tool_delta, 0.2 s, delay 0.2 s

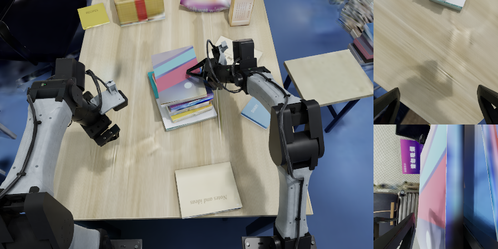R 18 705 561, -88 38 27, 42 89 14, 52. L -238 666 360, 15 96 25, 65 10 -75, 97. Camera 842, -1 88 47, 100 1 0

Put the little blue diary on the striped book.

R546496447496508495501 L500500500500500500501
